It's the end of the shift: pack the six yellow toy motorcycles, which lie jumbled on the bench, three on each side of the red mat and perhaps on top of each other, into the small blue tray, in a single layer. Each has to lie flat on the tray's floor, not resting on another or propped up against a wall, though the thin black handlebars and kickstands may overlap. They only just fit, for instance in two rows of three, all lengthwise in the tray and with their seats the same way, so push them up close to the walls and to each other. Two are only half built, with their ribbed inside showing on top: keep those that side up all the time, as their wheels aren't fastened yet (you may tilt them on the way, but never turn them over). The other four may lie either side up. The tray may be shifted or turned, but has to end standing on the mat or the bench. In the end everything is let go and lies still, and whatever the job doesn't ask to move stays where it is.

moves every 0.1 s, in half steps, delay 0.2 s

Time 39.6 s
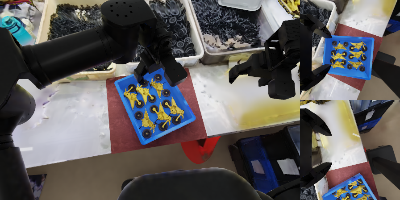C569 R589642325500600500401500512095e634564265 L507642331500600500414500450095e439568280

hold
hold
hold
hold
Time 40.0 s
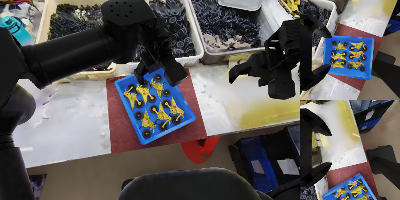C569 R589642325500600500401500512095e634564265 L507642331500600500414500450095e439568280

hold
hold
hold
hold
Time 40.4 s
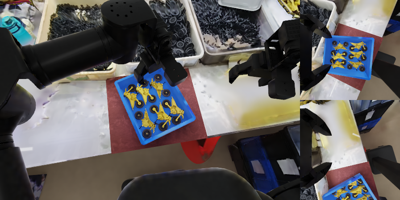C569 R589642325500600500401500512095e634564265 L507642331500600500414500450095e439568280

done
